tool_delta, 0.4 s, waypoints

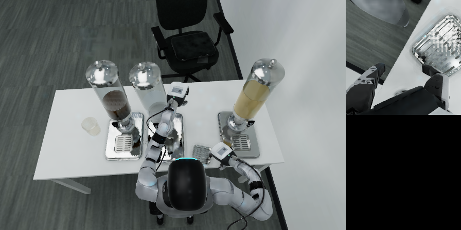R 228 1102 317, -6 99 -13, -54 8 84, 67, tips 12 93 173, 10 180 179, -1 112 104, -22 117 102, -41 127 102. L 68 892 598, 46 86 21, 21 -33 92, 30, tips 13 110 163, 20 162 176, 17 112 102, 38 117 97, 57 126 94. Camera 1145, 0 87 48, 100 0 0

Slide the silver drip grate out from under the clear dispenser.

R501498502501502501497t500500500i500500500 L503512502496503494497t500500500i500500500
